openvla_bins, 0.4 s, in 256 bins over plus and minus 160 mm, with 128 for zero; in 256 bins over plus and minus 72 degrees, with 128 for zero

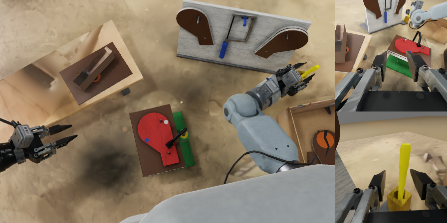R 459 -137 1136, 83 -44 35, 53 83 -20, 44. L -255 54 917, 81 -32 49, 53 74 -41, 33. Camera 1191, 0 -23 -97

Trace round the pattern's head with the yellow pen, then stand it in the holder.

98 141 94 127 127 126 110 128 128 128 128 128 128 85
